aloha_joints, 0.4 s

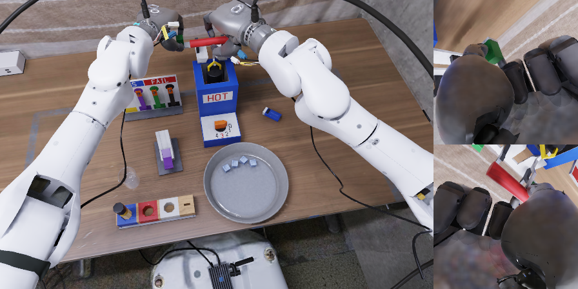R joints -20 -42 -43 -111 -52 -22 33, 693 -88 274, 41 32 -85, -91 5 -41, 16, tips -10 -156 231, -6 -175 231, 4 -143 136, 26 -145 127, 36 -153 115. L joints -2 11 53 -52 47 5 -16, 800 -15 195, 25 -18 -95, 97 -4 26, 19, tips -45 156 222, -45 182 223, -16 144 127, 5 147 123, 21 152 116. Camera 171 6 763, 45 -9 -89, -20 -98 0
[-0.030, 0.190, 0.923, -0.916, 0.820, 0.088, -0.287, 0.20, -0.045, 0.156, 0.222, -0.045, 0.182, 0.223, -0.016, 0.144, 0.127, 0.005, 0.147, 0.123, 0.021, 0.152, 0.116, -0.352, -0.735, -0.753, -1.931, -0.916, -0.376, 0.570, 0.17, -0.010, -0.156, 0.231, -0.006, -0.175, 0.231, 0.004, -0.143, 0.136, 0.026, -0.145, 0.127, 0.036, -0.153, 0.115]

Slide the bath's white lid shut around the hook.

[-0.030, 0.191, 0.922, -0.922, 0.821, 0.099, -0.291, 0.12, -0.045, 0.156, 0.222, -0.045, 0.182, 0.223, -0.016, 0.144, 0.127, 0.005, 0.147, 0.123, 0.021, 0.152, 0.116, -0.405, -0.723, -0.775, -1.879, -0.932, -0.367, 0.487, 0.00, -0.010, -0.155, 0.232, -0.006, -0.175, 0.231, 0.004, -0.143, 0.136, 0.026, -0.145, 0.127, 0.036, -0.153, 0.115]
